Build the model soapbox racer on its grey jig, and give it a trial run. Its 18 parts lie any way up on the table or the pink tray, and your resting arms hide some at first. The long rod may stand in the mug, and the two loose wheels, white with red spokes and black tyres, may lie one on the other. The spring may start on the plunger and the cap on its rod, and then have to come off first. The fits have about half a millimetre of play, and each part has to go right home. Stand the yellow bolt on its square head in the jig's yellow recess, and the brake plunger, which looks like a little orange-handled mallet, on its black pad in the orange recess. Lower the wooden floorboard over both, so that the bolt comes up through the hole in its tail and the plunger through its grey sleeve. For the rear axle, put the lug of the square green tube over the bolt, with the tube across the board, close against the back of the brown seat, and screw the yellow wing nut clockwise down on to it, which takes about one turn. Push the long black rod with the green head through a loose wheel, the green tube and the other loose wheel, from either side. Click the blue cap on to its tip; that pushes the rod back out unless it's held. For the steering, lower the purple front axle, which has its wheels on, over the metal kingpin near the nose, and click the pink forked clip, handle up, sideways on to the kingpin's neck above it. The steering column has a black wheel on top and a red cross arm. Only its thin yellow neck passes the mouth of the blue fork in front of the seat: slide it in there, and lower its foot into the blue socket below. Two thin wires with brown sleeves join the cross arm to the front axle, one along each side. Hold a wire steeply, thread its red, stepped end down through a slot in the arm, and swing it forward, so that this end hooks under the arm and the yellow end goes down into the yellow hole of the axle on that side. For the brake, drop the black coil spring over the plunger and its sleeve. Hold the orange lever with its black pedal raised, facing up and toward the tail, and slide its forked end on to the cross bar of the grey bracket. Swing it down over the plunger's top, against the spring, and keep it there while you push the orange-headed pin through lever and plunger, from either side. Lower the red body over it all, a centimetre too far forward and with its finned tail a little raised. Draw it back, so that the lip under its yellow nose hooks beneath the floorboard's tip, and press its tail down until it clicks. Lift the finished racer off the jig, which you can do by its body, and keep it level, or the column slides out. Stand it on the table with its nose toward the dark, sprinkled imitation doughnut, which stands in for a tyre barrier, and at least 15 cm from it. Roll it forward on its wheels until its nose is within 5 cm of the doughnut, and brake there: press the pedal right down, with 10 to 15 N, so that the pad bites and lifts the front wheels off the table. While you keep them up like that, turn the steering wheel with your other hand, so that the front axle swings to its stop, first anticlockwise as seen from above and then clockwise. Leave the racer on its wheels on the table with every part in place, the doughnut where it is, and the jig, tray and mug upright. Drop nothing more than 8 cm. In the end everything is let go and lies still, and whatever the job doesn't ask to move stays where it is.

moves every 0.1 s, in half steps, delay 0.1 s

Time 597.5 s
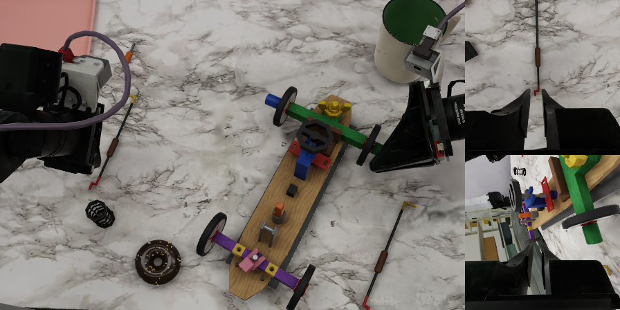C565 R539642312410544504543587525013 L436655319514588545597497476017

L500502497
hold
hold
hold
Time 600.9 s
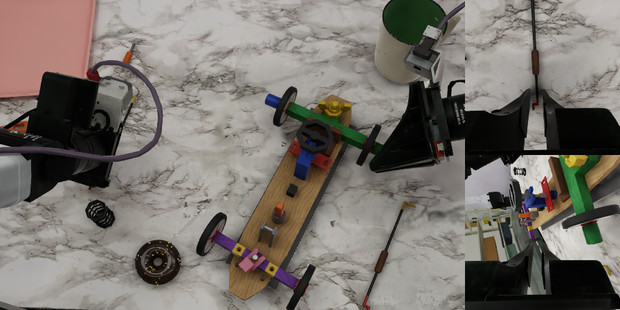C565 R539642312410544504543587525013 L436666319504587549596510475017

L502500499500500500484
L502500499500500500484
L502500499500500500491
hold
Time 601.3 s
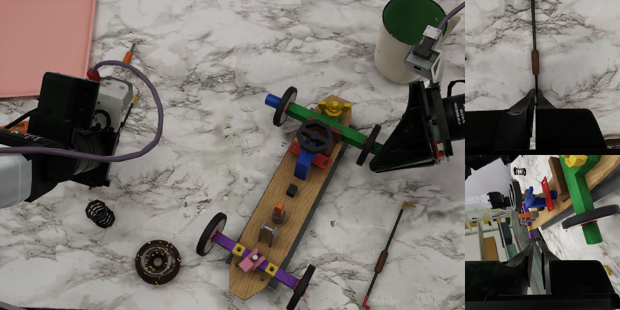C565 R539642312410544504543587525013 L436666319504587549596510475003

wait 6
R497494500 L499492498
R493488498500498500500 L499484498
R488466494 L502468499499502498498
R482446493 L505450496
R470408490503498500504 L521430492498510491498
R462378489503498500505 L540414493501518484498
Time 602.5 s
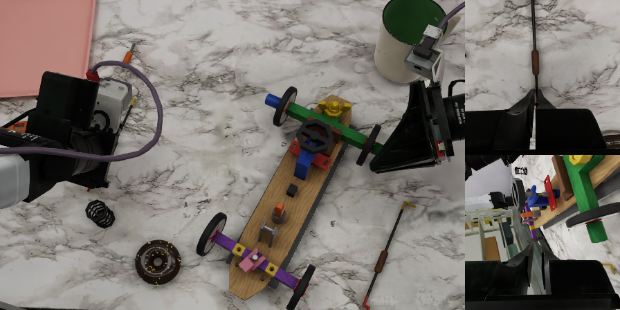C565 R538639311410544503543587524013 L436664317503588548596510474003

R453362488509496498505 L572406483498532471498
R452358483508494497500 L599408468495544461498
R454384479518484491500 L628404451490560450498
R457410480528476484500 L647398439488570441498
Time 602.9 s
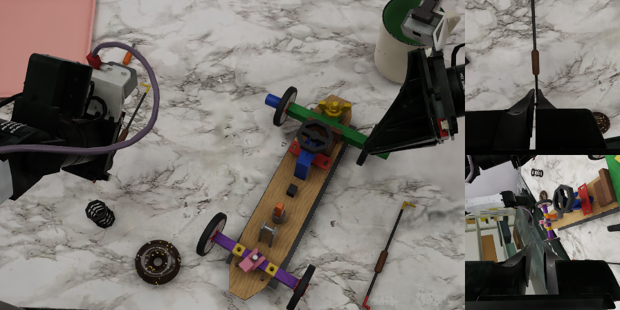C565 R532620310410544503542585532017 L444653316518586547593500464003

R466452481544464475500 L661390434488578434498
R471478482560454470500 L667382429488582431498
R478496484575446466506 L661382428488580431498
R482502489583442464506 L654382429489578433498
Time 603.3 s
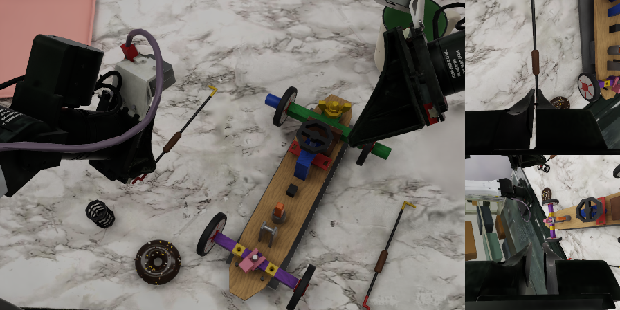C565 R525611308414551497541572555018 L462641310554578532574474438003

R484504492588442464506 L629400438491566442498
R485500496593440464500 L607416446491558449498
R484498502595440466500 L578432461495544461498
R484494509597440466500 L559436478500534467498
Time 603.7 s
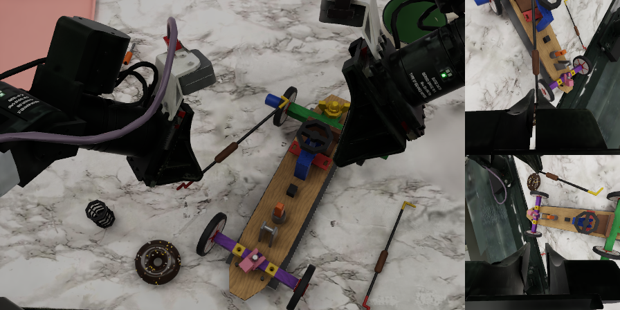C565 R522613304425565494528540587024 L478632304576564509547455424003

R482494516597440466500 L539446488504524475498
R481492524601440468500 L528454494506518481498
R479490528603440470500 L522460496505514484498
R479490531601442471500 L519462498506512485498
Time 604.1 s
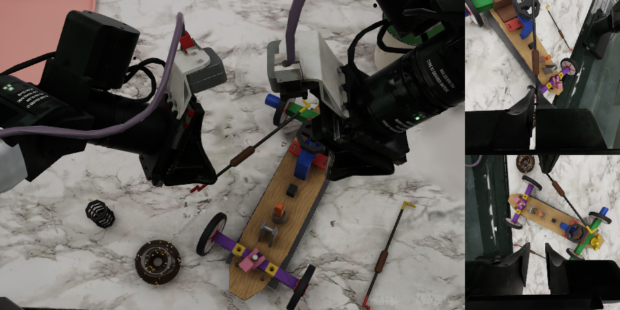C565 R518613302436577500499500600024 L482630302581559502538451422003

R479496528600444470500 L517464500506512485498
R477498530597444469500 L517464500508512487498
R469496531594448472500 L516468501506510488498
R461490532589452475500 L510478500506508491498
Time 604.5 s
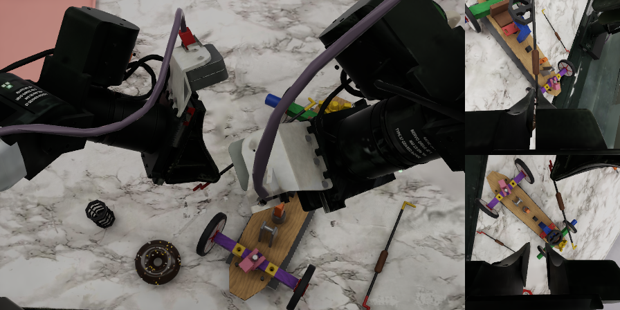C565 R515613301445583513466463586024 L483628302583556501534451420003

R449486529575464483500 L506492498502504496498
R439484526563472487500 L500500497
R436490528546486495500
R436500531532496499500
